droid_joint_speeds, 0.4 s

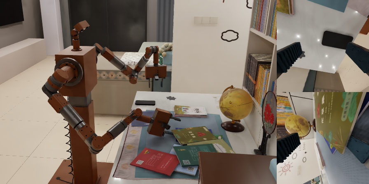R joints 138 -72 -142 -91 10 50 130, 627 -96 63, 87 35 -36, -34 -13 -93, 88. L joints -134 -68 115 -111 -51 136 29, 468 411 153, 1 0 -100, -97 -26 -1, 88. Torso joints 65. Base. Head 0 52. Camera 602 -1717 877, -12 93 -34, 99 12 0

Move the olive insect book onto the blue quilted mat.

[-0.13, 0.03, 0.06, -0.10, -0.30, -0.21, 0.12, 0.00, 0.00, 0.00, 0.00, 0.00, 0.00, 0.00, 0.00, 0.00, 0.000, 0.000, 0.000, 0.000, 0.00, 0.00]
